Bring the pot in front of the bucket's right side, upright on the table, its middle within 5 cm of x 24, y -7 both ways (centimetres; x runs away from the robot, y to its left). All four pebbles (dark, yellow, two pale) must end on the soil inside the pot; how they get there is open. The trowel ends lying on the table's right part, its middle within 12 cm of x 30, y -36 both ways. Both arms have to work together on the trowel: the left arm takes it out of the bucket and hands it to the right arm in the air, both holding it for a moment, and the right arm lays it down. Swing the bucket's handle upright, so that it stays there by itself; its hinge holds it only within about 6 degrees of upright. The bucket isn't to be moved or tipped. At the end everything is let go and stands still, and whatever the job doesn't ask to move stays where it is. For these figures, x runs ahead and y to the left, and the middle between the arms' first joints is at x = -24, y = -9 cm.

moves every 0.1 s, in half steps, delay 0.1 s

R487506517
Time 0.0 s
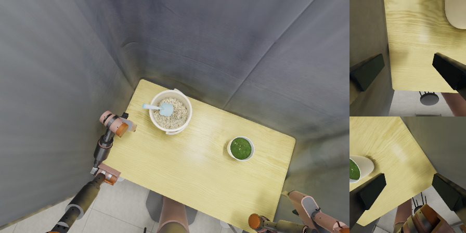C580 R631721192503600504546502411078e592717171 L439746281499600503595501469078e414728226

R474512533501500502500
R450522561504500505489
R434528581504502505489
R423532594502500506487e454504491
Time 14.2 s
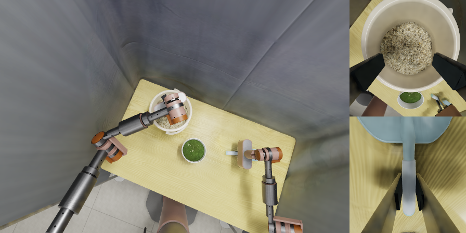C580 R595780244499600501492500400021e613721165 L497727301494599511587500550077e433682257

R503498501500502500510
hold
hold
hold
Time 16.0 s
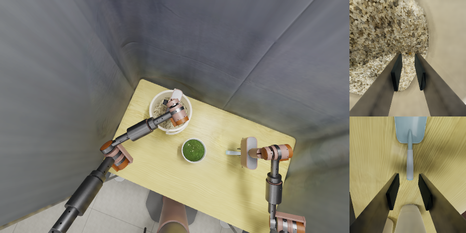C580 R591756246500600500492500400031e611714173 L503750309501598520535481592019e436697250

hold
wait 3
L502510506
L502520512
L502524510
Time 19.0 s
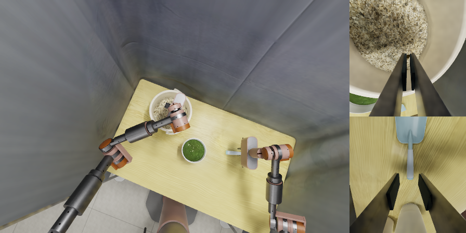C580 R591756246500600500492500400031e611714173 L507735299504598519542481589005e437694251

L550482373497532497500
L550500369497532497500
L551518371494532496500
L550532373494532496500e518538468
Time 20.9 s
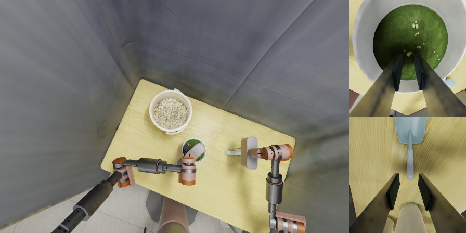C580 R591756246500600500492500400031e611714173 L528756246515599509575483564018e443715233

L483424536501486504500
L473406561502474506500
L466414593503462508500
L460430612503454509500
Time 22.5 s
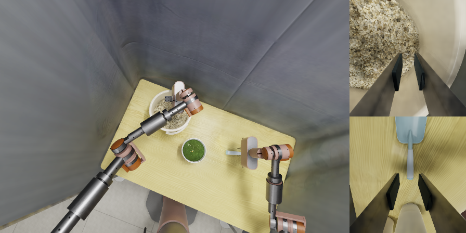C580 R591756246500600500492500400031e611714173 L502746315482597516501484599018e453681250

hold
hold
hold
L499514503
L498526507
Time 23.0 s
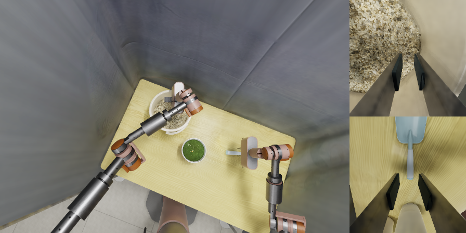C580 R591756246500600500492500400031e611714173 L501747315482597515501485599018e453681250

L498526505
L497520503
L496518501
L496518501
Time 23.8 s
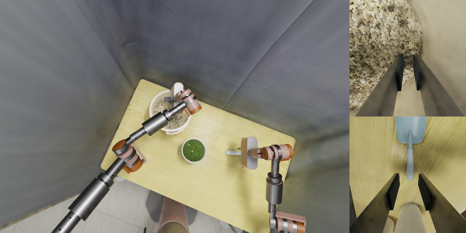C580 R591756246500600500492500400031e611714173 L501753317482597516501484599010e454681249

hold
Le493496505
Le493496505
L501484497
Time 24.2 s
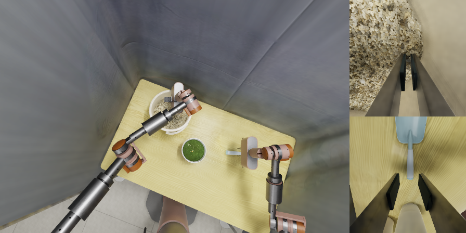C580 R591756246500600500492500400031e611714173 L501754317482597516502485599007e454681250

L505468496
L507464495
L506470494
L506480498
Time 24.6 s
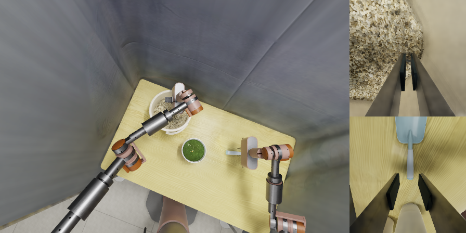C580 R591756246500600500492500400031e611714173 L502750315481597515502485599007e454680250

L502492499
hold
hold
hold
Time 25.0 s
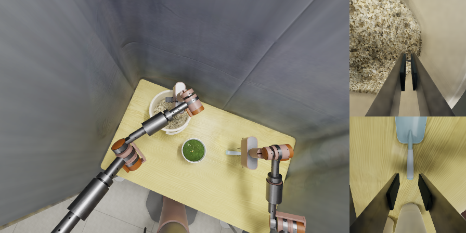C580 R591756246500600500492500400031e611714173 L503748315482597515502485599007e454680250

hold
hold
hold
hold
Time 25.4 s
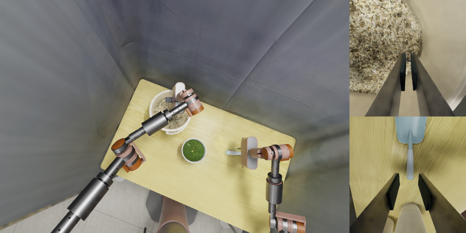C580 R591756246500600500492500400031e611714173 L502748314482597515502486599007e454680250

L506478494
L510454486
L527436452500518494500
L540428422498534490500
L552442396498544488500
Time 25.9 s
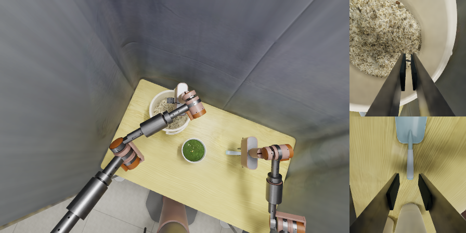C580 R591756246500600500492500400031e611714173 L506737308486598516509485598007e451681251

L554466380496550489500
L557488371495552487500
L557502371495552487500
L557520371496552489500
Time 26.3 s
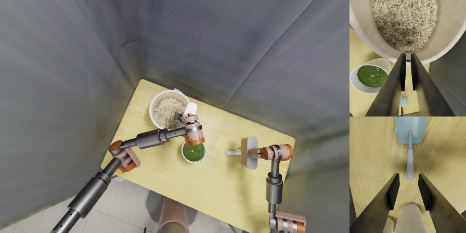C580 R591756246500600500492500400031e611714173 L518730284500599516541485590007e447691248

L557532371496550489500
L554556380496546489500
L553570387496542489500
L538578418496528495500
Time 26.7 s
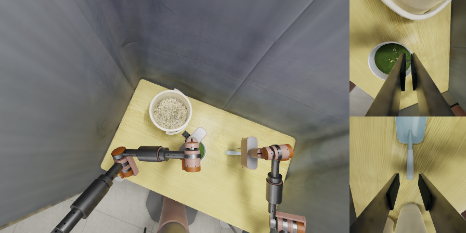C580 R591756246500600500492500400031e611714173 L528739260512599512568483571007e447702243

L527578446497514499500
L514568474
L508556487e501536468
L502532495500502500511e502530471
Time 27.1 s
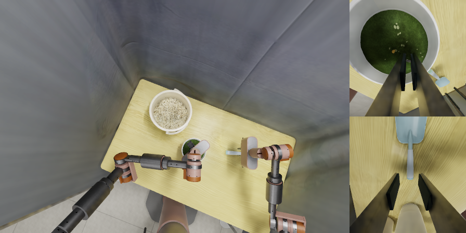C580 R591756246500600500492500400031e611714173 L533753250515598509575483564007e446709237

L501512496499500498511
L502502499500500500505
hold
hold
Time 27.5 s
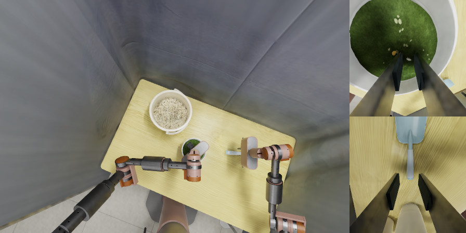C580 R591756246500600500492500400031e611714173 L534757249515599508575483564018e446713234

hold
hold
L496476501
L491450505
L479418529501518497500
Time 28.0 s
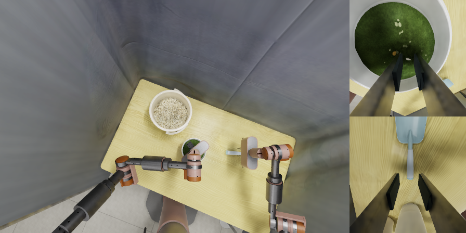C580 R591756246500600500492500400031e611714173 L533754249514599509575483564018e446711235

L465398551501538497500
L450408584503552497500
L441424607504562494500
L432454623504568494500
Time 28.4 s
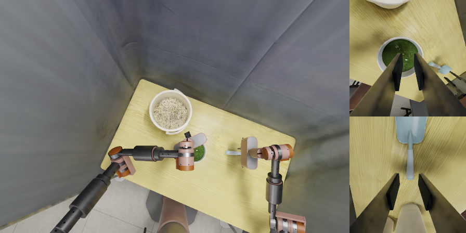C580 R591756246500600500492500400031e611714173 L526736260519598504592481534018e441701245

L431476632505570496500
L432516629503566497500
L438542622503562497500e463470522
L456566590502538499500e485496505
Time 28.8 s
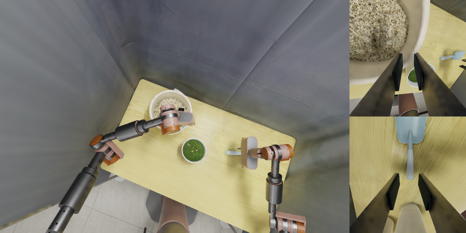C580 R591756246500600500492500400031e611714173 L513734286523597497595477480018e428691255

L476580556500518500500
L491572527498508501500
L499558509
L503530501
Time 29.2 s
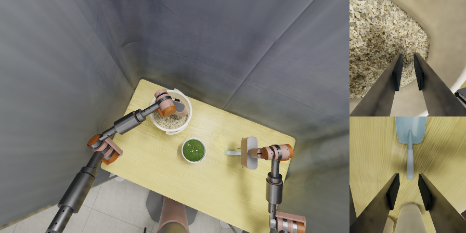C580 R591756246500600500492500400031e611714173 L508747297522597494592477467018e426691255

L499510498
hold
hold
hold
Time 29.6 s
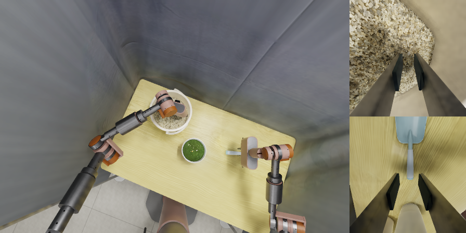C580 R591756246500600500492500400031e611714173 L508750297522597493592477467018e426693254

L504512501
L509526501
L508528499
L506524498
L504520499
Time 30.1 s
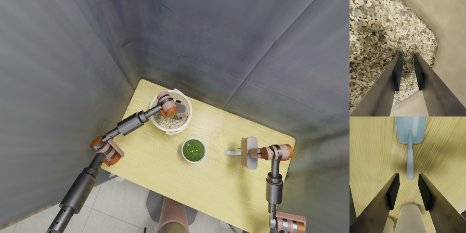C580 R591756246500600500492500400031e611714173 L510754297522597494592477467018e428693254

L504518499
L504514499500500500494
L502508499500500500494
L499506498500500500491
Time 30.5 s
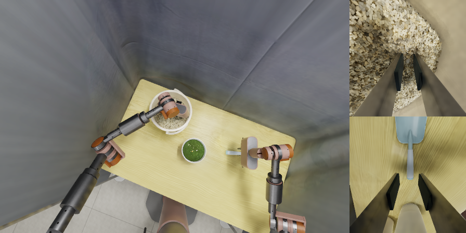C580 R591756246500600500492500400031e611714173 L510756297522597494592477467014e428694253

L499504498500500500492
hold
hold
hold
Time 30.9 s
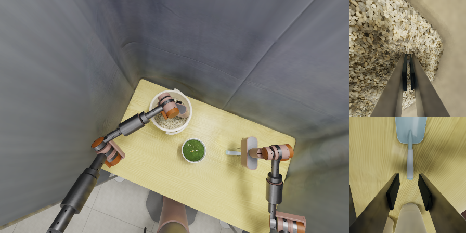C580 R591756246500600500492500400031e611714173 L510757298522597494592477467004e428694253

hold
L498486501
L494470500
L492464503
L492464503
L495478504
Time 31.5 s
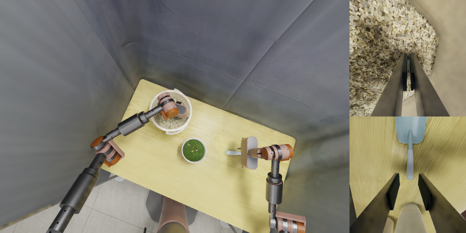C580 R591756246500600500492500400031e611714173 L510754296522597493591477467004e428694254

L499492503
hold
hold
L499474498
L499452496
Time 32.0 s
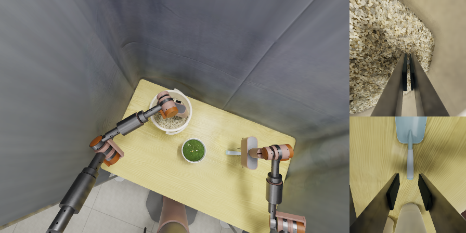C580 R591756246500600500492500400031e611714173 L509751296522597493591477467004e427692254

L509422471504498501500
L518404449505494502500
L538424416510494503500
L551450394512492504500
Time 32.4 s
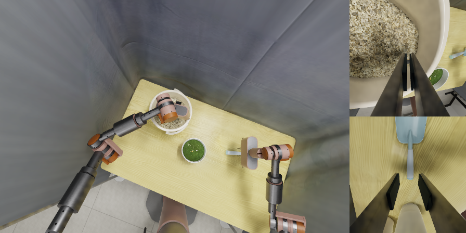C580 R591756246500600500492500400031e611714173 L511735290521598497593479471004e428690255

L561490380510494505500e554540468
L563518379510494505500e565552455
L562554390508494505500
L558576402508494504500
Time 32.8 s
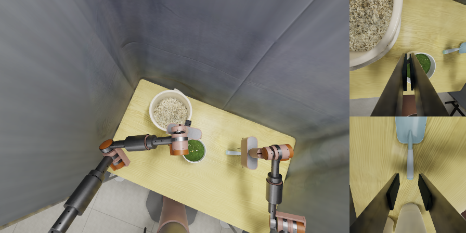C580 R591756246500600500492500400031e611714173 L523734267517598505596484477004e437697249

L539586433505496502500
L525582459e518558449
L515566482e513550455
L509554488
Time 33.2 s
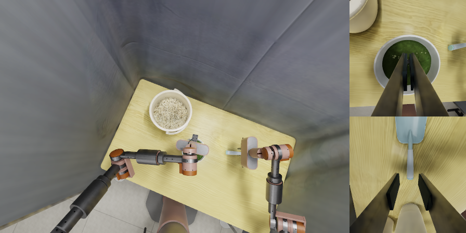C580 R591756246500600500492500400031e611714173 L530750255516598509597487478003e443707241

L503530497500500500515
L500510500500500500515
L500502500500500500505
Le507508489
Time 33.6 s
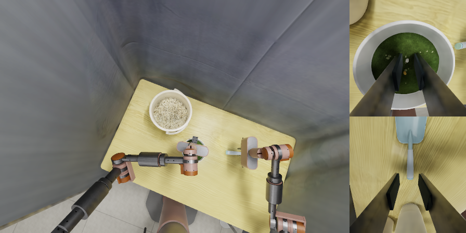C580 R591756246500600500492500400031e611714173 L531756254515598508597486479018e443711237

Le507506491
hold
hold
hold
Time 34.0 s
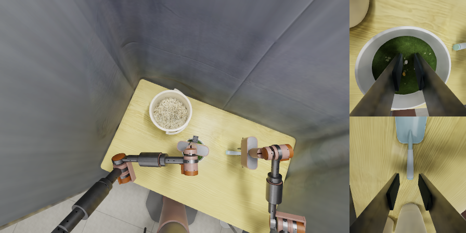C580 R591756246500600500492500400031e611714173 L531756255516598509597486479018e443711237

hold
L496478501
L492456503
L480426516501516502500
L468404529501530502500
L451408554501552504500
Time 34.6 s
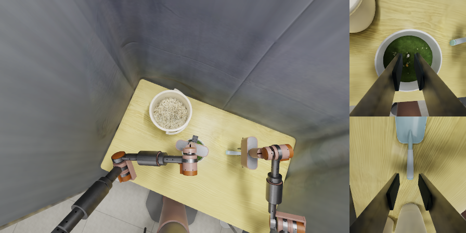C580 R591756246500600500492500400031e611714173 L528746255515599507595487470018e443707240

L435422573502572506500
L425446587503576508500
L424464589503576508500e448446544
L422482590501574508500e453456534
